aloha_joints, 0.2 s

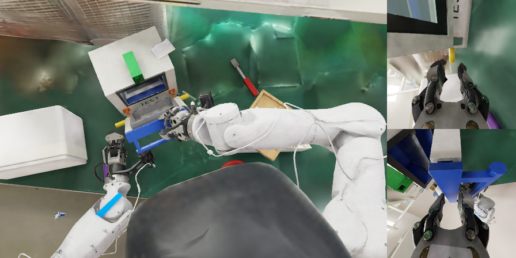R joints -31 -49 20 -123 121 20 -59, 385 7 227, 44 52 -73, -85 -3 -53, 31. L joints 68 -46 -20 -94 134 23 -36, 438 169 75, 94 -25 -24, -26 -2 -97, 27. Camera 179 -8 1038, 19 -7 -98, -34 -94 0
[1.185, -0.811, -0.353, -1.639, 2.337, 0.409, -0.635, 0.23, -0.534, -0.850, 0.352, -2.148, 2.109, 0.348, -1.030, 0.26]

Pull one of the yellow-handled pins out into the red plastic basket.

[1.185, -0.811, -0.353, -1.639, 2.337, 0.409, -0.635, 0.23, -0.539, -0.854, 0.344, -2.128, 2.092, 0.353, -1.012, 0.00]
